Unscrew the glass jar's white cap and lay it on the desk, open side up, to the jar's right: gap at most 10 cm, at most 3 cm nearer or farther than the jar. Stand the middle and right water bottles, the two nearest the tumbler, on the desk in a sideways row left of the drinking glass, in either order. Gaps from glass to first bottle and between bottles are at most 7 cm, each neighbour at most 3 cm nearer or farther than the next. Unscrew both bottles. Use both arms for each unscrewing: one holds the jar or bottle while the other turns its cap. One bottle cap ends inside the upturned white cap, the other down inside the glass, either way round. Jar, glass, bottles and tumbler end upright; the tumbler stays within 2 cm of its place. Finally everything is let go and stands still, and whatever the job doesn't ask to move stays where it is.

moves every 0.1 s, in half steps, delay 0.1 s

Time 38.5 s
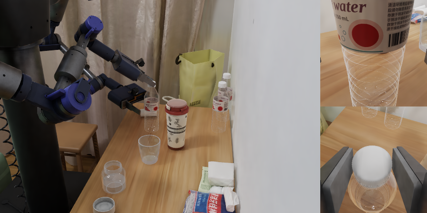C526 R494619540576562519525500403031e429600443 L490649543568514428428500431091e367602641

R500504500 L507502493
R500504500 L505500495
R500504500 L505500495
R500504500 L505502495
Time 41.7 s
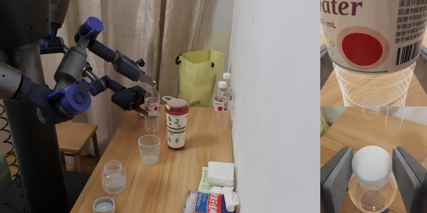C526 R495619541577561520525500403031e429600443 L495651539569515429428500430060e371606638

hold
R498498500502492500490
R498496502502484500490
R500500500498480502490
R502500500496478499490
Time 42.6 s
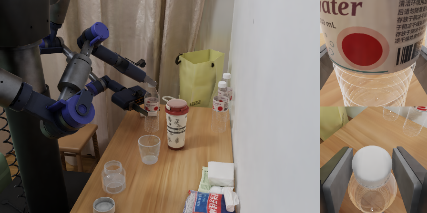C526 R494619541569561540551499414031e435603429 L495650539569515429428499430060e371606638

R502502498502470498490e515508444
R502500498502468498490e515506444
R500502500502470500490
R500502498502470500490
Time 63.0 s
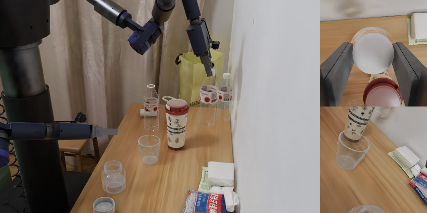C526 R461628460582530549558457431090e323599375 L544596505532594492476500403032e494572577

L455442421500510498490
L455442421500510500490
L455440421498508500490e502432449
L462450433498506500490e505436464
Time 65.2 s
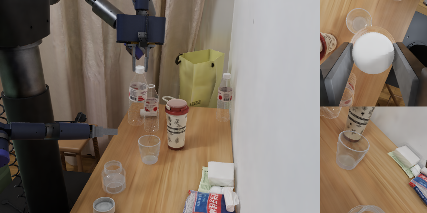C526 R461628460582530549558457431090e323599375 L483593501494596472402489482032e491580581

L485504511500508500490e496506507
hold
hold
hold
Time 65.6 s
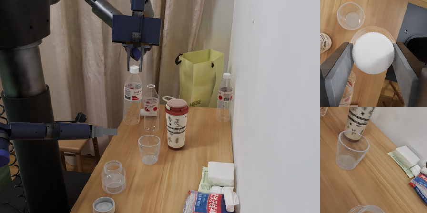C526 R461628460582530549558457431090e323599375 L479594503493596472401489488032e490583585

hold
L515522505498498498490e495516524
L547572522494494489490e481550574
L565608540491492482490e468570610
L549590540495494485490e469554594
L518540522499498494490e486522540
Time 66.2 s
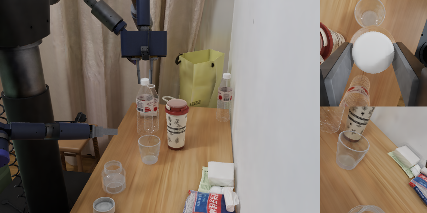C526 R461628460582530549558457431090e323599375 L489609508502594467401497485032e486591597

L503506505
hold
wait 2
R502500502e502502500
R501504506502500500500e504504503
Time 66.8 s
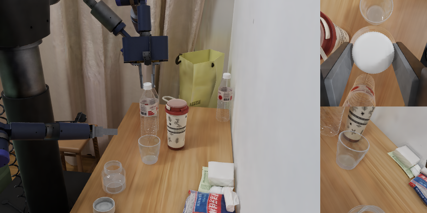C526 R462628460582530549558457431090e324599375 L490612510504594467401499485032e485594602

R502510513504500503500e507506507
R502516519505502505500e510512512
R503520527507502507500e513514515
R504522531505502507500e517518518
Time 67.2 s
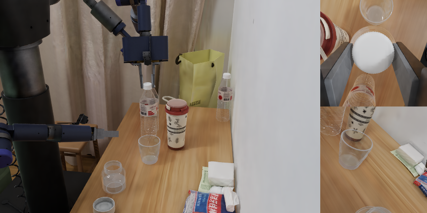C526 R462631463581531549558460429090e325601376 L490612510504594467401499485032e485594602

R505524536507502507500e518520520
R506526540506502509500e520520522
R508526540508504510500e523522525
R510524543509506508500e525522527
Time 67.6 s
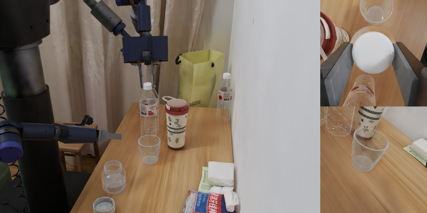C526 R463637470580534549559469425090e329605381 L490612510504594467401499485032e485594602

R511526545509506508500e527522530
R513522546507506507500e529522530
R515518546507506507500e531522531
R517514546509508506500e533522531
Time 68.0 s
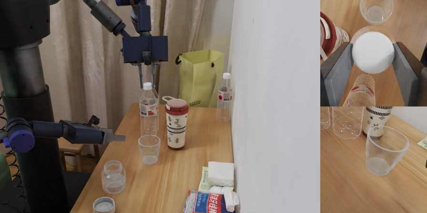C526 R465642480580537547557479421090e335610387 L490612510504594467401499485032e485594602

R520512545509508504500e533520531
R522506543508508502500e533520531
R524500542510510502500e534518531
R525494540508508500500e533516531
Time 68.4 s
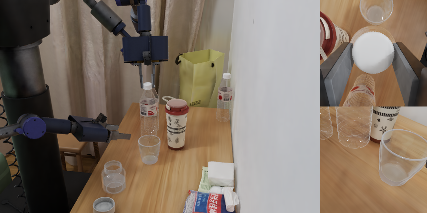C526 R469645489582536545552487415090e342614394 L490612510504594467401499485032e485594602

R525490536511508498500e531514529
R525486536511508496500e531514527
R524482533509508496500e531512527
R522478531509508496500e527510526
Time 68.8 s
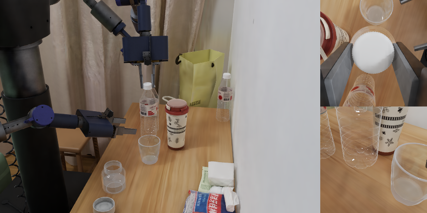C526 R474643497585532542546494412090e348617400 L490612510504594467401499485032e485594602

R521478529509506496500e526508524
R520478524507504493500e523506519
R516478520507504495500e519506516
R513482515505504497500e516504513
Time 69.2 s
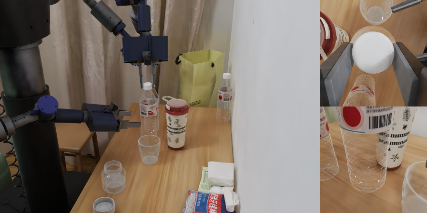C526 R478639503588526540542499409090e353618404 L490612510504594467401499485032e485594602

R510486512505504497500e512504511
R505490507e507502506
R502496502e502500500
hold
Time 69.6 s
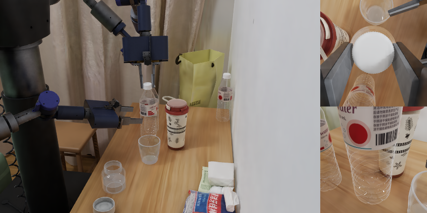C526 R480636505589524539540501409090e356619406 L490612510504594467401499485032e485594602

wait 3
R509502504 L500512500
R516502509 L500522500
R518502512 L500522500
R514502509 L500520502
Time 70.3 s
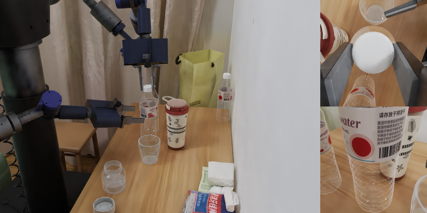C526 R482637506589524539541500409090e358619407 L490615510504594467401499485032e484595603

R513502509 L500518500
R509502506 L500512500e485514495
R509502504e517506495 L500508500e483514493
R511502504e522506494 L498508500
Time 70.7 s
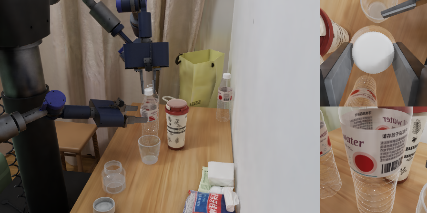C526 R484637508589524539540501409090e360620409 L491618511504594467401499485032e482597604

R511500504 L498510500
R509502504 L500508500
R509502504 L500508500
R509502504 L500508500
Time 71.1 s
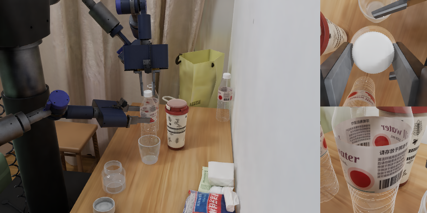C526 R487638509589524539540500409090e363621409 L490620510504594467401499485032e480598604

R507502504 L498506500e487510491
R505500503 L498504500e486512489
R505500503e516504493 L498504498
R505500503e518504493 L500504500
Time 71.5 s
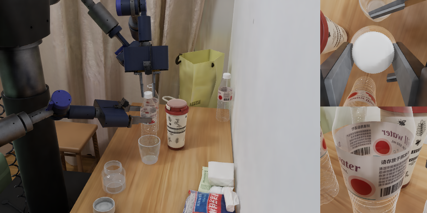C526 R488638510589524539540501409090e365621409 L490621511504594467401499485032e478600604

R505500503 L500504500
R506502501 L500504500
R504502501 L500504500
R504500501 L500504500e487510491
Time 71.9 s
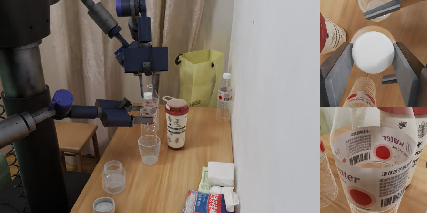C526 R489638510589524539540500409090e367621409 L490622510504594467401499485032e477600604

R504500503 L500504500e486510489
R505500503 L498504498
R506502501e514504493 L498504500
R504502501e514504493
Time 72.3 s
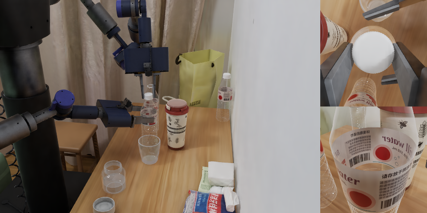C526 R490639511589524539540501409090e368621409 L491622511504594467401499485032e476602604

R504500503 L500504500
R504500503 L500504500
R504500501 L498504500e488508489
R502500500500500500492 Le488508489
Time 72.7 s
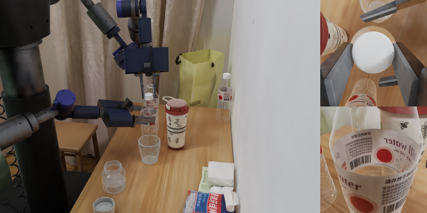C526 R491639511589524539540500409090e370622409 L491622510505594466401499485032e475602604

R502500500500500500492
R500500500500500500484
R500500500500500498484
R500500500500500498484
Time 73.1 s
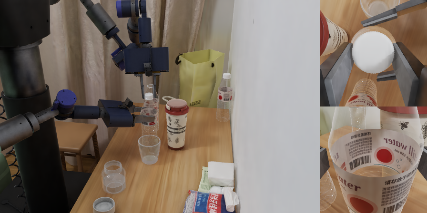C526 R491639511589523539540500408071e371622409 L491622510505594466401500485032e474603603

R500500500500500500484
R500500500500500500484
R500500500500500500484
R500500500500500500484
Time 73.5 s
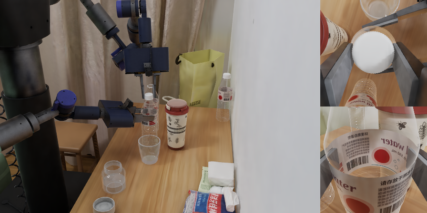C526 R492639510589523539540500408056e371622409 L491622510505594466401499484032e474603603

R500500500500500500492
R500500500500500500492
R500500500500500500492
hold
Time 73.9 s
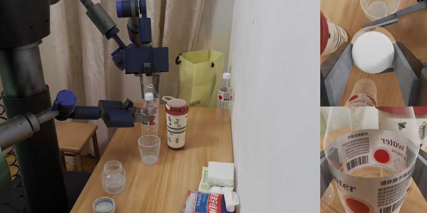C526 R492639510589523539540500408056e371622409 L491622510505594466401499484032e474603603

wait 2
L500498500500492500490
L500494500500484500490
L500496500500474500490
L502498500500468500490
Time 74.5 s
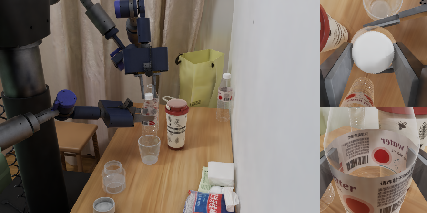C526 R491639510589523539540500408056e371622409 L491622510508594467403499476032e473604601

L500500498500466500490
L500500498500466500490e467516469
L500500500500466500490e466516469
L500500500500464500490
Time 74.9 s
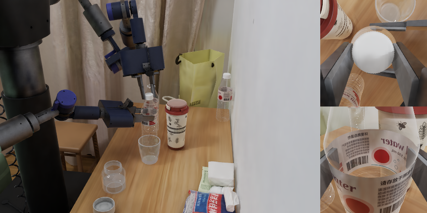C526 R492639510589523539540500408056e371622409 L491622510516594471413500452032e467606596

L500500500500466500490
L500500500500466500490
L500500500500466500490
L500500500500466500490
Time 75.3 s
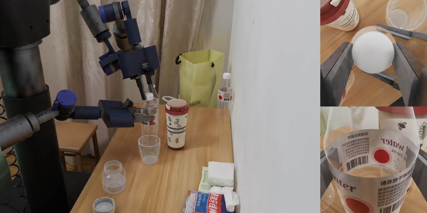C526 R492639510589523539540500408056e371622409 L491622510523594476429499430032e462608590

L500498500500466500490
L500498500500466500490
L500500500500464500490
L500500500500464500490
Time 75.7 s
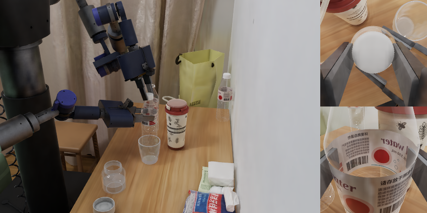C526 R492639510589523539540500408056e371622409 L491622510529594483450499413032e458608584

L500496500500464500490e504490478
L500496500500464500490e510488480
L502494502500466498490
L502494502500464500490
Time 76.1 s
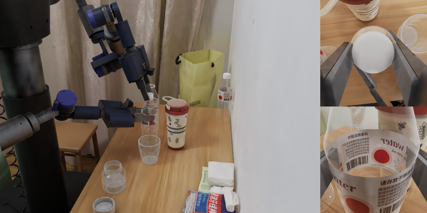C526 R492639510589523539540500408056e371622409 L491622510532594491477499403032e457607579

L500496500500462500490
L500494500500462500490e511484476
L500488500500480500490e529480489
L502482500
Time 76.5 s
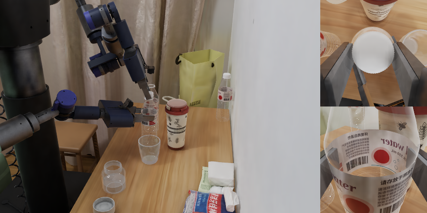C526 R492639510589523539540500408056e371622409 L491620510533594500504499400032e456605573

L502490500
hold
Le513494505
Le513494505
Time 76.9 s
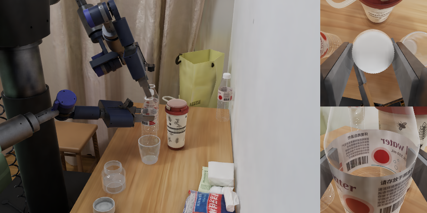C526 R492639510589523539540500408056e371622409 L492619510533594500504499400032e458603572

hold
hold
hold
hold
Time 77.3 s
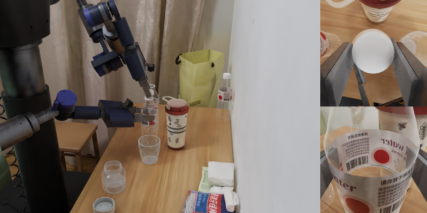C526 R492639510589523539540500408056e371622409 L492619510533594500504499400032e460603573

R500500500500500500535
R500500500500500500535
R500500500500500500518
hold
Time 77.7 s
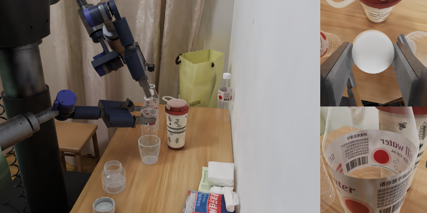C526 R491639510589523539540500408090e370622409 L492619510533594500504499400032e460603573

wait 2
R481486492
R460474484
R442462476
R431454468
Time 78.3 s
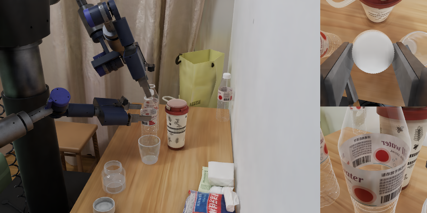C526 R486635509589523539540500408090e366621406 L492619510533594500504499400032e460603573

R440462472501500496500
R456472477504500491500
R443460468507500483500
R427448459509500477500
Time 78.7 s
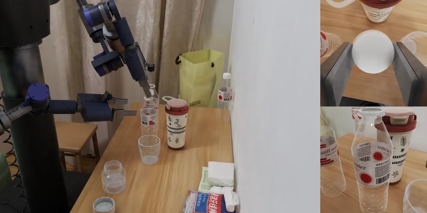C526 R473626502590517539540501408090e354619399 L492619510533594500504499400032e460603573

R419446457509498477500
R419444455507498477500
R421444456507500477500e480482425
R421444458507500477500e485482432
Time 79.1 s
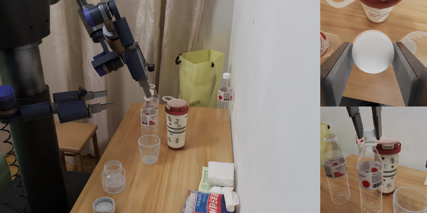C526 R457614493591498540540501409090e345615385 L492619510533594500504499400032e460603573

R434454464506500481500
R449464471505500485500
R475480485502500490500e485488485
R495496497e481492502
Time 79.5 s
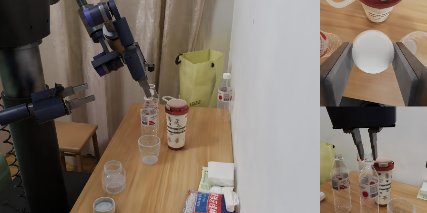C526 R444605486590484540541500409090e343612374 L492619510533594500504499400032e460603573

hold
hold
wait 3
L500492500
L500484500
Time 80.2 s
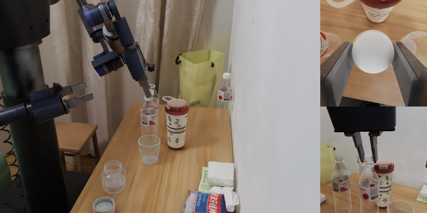C526 R443604486590483540541500409090e341611374 L492618510534594501504499400032e460602573

L509482496504504503490
L518484491505508503490e546470497
L527478485505512505490e560460498
L536474483507516506490
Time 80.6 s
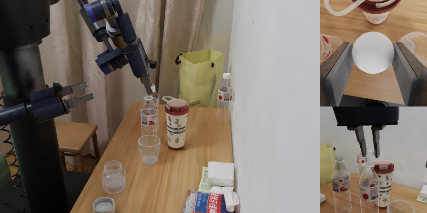C526 R443604486590483540541500409090e341611374 L494615509531595502500502400032e465598571

L523484488504510503490
L507494497
hold
hold
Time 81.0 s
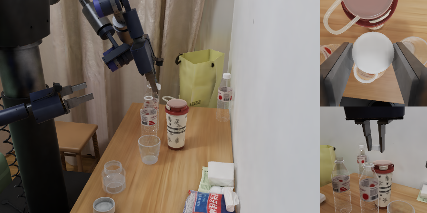C526 R443604486590483540541500409090e341611374 L498612507530595502494504400032e471594570

hold
L500502498502502500490e500498498
L499504494504508501490e502498498
L498508489504516503490e504496501
L497514483505526503490e506494501
L496518479509532504490e510492500
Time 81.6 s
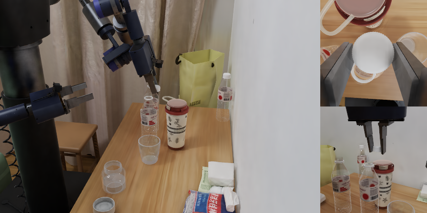C526 R443604486590483540541500409090e341611374 L497613506528596502484506401032e471593570

L497520475511538506490e511490498
L497524473511542506490e513488498
L495528473511546506490e514488501
L493530472511550508490e514488501
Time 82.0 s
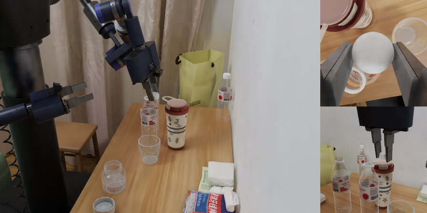C526 R443604486590483540541500409090e341611374 L496618500524597501454512412032e474591570

L493532472511550508490e516486499
L493534472513552509490e516484499
L493534476512554511490e516484499
L490534478508552512490e516484501
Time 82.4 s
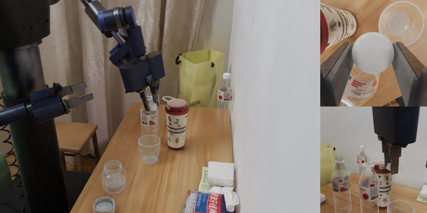C526 R443604486590483540541500409090e341611374 L494626494518598501422515439032e477588570

L492536478508550512490e516484501
L494534480508550510490e516484499
L495532483504546509490e514484501
L497530485504542511490e514486503
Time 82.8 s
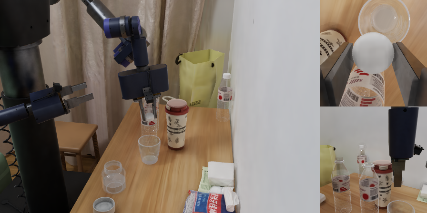C526 R443604486590483540541500409090e341611374 L492633489510600501404510475032e480585570

L496528489504540511490e512486500
L496524489502534509490e512488500
L498520491501530506490e510488502
L500518492499526506490e510492502
